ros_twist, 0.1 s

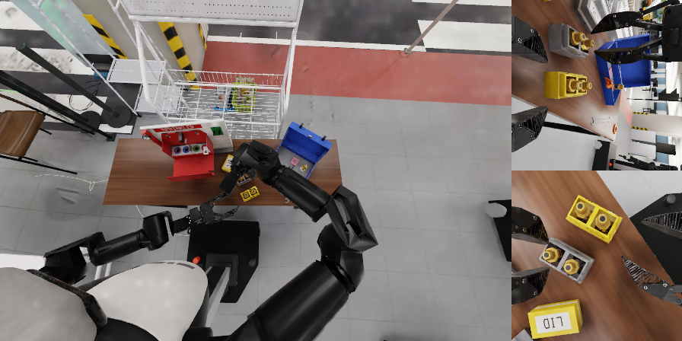R 419 -208 116, 1 1 -100, 53 84 1, 33. L 295 -157 79, 44 -84 -31, -88 -47 1, 61. Camera 240 -253 854, 26 0 -97, 2 -100 0

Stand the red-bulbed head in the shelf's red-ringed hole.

right_twist: {linear: {x: -0.003, y: 0.003, z: -0.029}, angular: {x: 0.00, y: 0.00, z: 0.00}}
right_gripper: {position: 0.032}
left_twist: {linear: {x: 0.000, y: 0.000, z: 0.000}, angular: {x: 0.00, y: 0.00, z: 0.00}}
left_gripper: {position: 0.061}
